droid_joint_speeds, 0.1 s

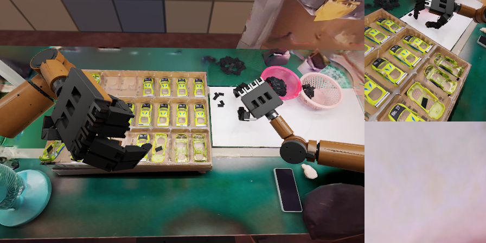R joints 132 -63 13 67 108 51 114, 622 -289 20, 26 -5 -96, -96 11 -26, 62, tips -97 -76 147, -112 -136 153, -89 -155 152, -37 -90 43, -19 -109 34. L joints -143 -57 -48 65 -159 -99 -58, 305 167 357, 1 -49 -87, -26 -84 47, 67, tips -95 70 152, -115 139 154, -91 159 152, -37 90 43, -19 109 34. Camera 180 44 776, 41 -4 -91, -3 -100 3

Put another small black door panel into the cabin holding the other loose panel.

[-0.11, 0.06, 0.04, 0.26, 0.04, 0.09, -0.20, 0.59, 0.000, 0.000, 0.000, 0.000, 0.000, 0.000, 0.000, 0.000, 0.000, 0.000, 0.000, 0.000, 0.000, 0.000, 0.000, 0.00, 0.00, 0.00, 0.00, 0.00, 0.00, 0.00, 0.56, 0.000, 0.000, 0.000, 0.000, 0.000, 0.000, 0.000, 0.000, 0.000, 0.000, 0.000, 0.000, 0.000, 0.000, 0.000]
